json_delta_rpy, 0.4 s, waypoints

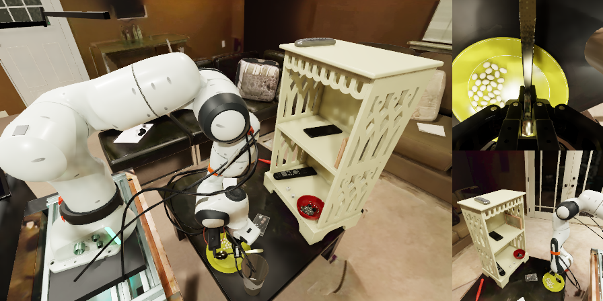R 365 -98 53, 1 -1 -100, -44 -90 0, 9. Camera 101 -499 915, 40 70 -59, 86 -51 -2

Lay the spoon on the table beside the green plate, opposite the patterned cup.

{"arm": {"position": {"x": -5.2, "y": 2.7, "z": 16.2}, "rotation": {"roll": 0.2, "pitch": 0.5, "yaw": -0.7}, "grip": 0.00}}
